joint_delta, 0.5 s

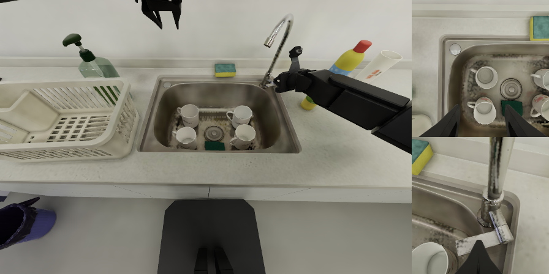R joints -51 49 65 -87 -67 -18 28, 702 -280 54, 79 21 -57, 27 -96 2, 0. L joints 101 -25 -93 89 95 63 -70, 678 120 260, 42 0 -91, -2 -100 -1, 43. Torso joints 78. Base. Camera 220 24 413, 51 -1 -86, -2 -100 0

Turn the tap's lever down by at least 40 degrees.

R488533488347500325596538 L500500499501504500502501 B500500500
